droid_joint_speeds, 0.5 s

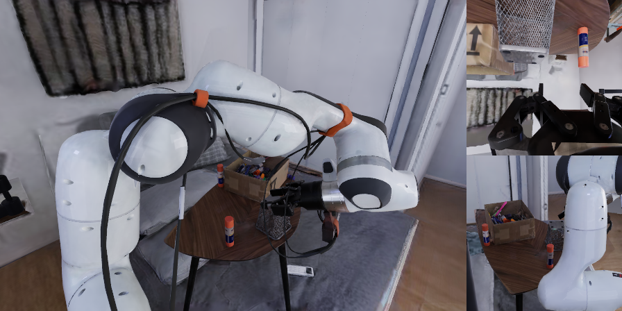R joints -15 11 -28 -111 47 68 -142, 429 -111 162, -6 90 -43, -100 -6 0, 67. Camera -76 -338 581, 73 51 -45, 56 -83 -1

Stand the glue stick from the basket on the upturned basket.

[0.03, -0.47, 0.17, -0.48, -0.35, 0.47, 0.10, 0.30]
